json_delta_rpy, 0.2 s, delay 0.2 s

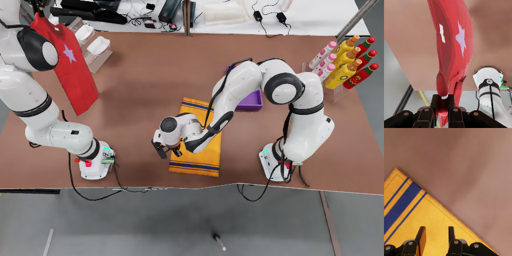R 11 70 57, -7 3 -100, 81 58 -4, 32. L 461 611 555, -46 23 -86, -18 -97 -16, 11. Camera -245 -20 1088, 36 -1 -93, 1 -100 1

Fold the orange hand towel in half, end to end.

{"right": {"position": {"x": 20.4, "y": 0.0, "z": -0.5}, "rotation": {"roll": 0.6, "pitch": -1.0, "yaw": 5.2}, "grip": 0.37}, "left": {"grip": 0.01}}
